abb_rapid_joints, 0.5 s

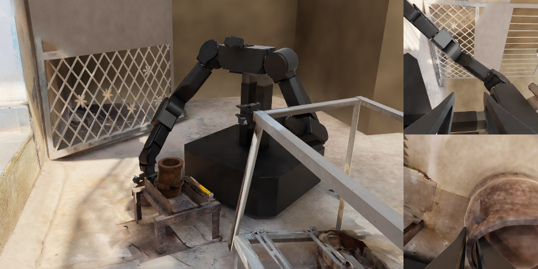R joints -31 24 58 -42 -69 -3 52, 526 -247 83, -1 21 -98, 4 -98 -21, 11. L joints -7 -27 10 127 126 29 -79, 349 142 542, -2 -100 6, 1 6 100, 37. Torso joints 303. Base. Camera 1589 1047 989, -70 -63 -34, -67 74 0
T_ROB_R: MoveAbsJ [-31.1,23.9,58.2,-41.7,-68.6,-3.2,51.7], vmax, fine, tool0;
T_ROB_R: g_MoveTo 11.1;
T_ROB_L: MoveAbsJ [-6.8,-26.7,9.5,126.8,126.0,29.5,-78.9], vmax, fine, tool0;
T_ROB_L: g_MoveTo 36.8;
Set_torso [303.4];
Set_base [0.0,0.0,0.0];

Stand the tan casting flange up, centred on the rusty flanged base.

T_ROB_R: MoveAbsJ [-31.1,23.9,58.2,-41.6,-68.6,-2.5,51.5], vmax, fine, tool0;
T_ROB_R: g_MoveTo 26.2;
T_ROB_L: MoveAbsJ [-6.8,-26.7,9.5,126.8,126.0,29.4,-78.9], vmax, fine, tool0;
T_ROB_L: g_MoveTo 37.9;
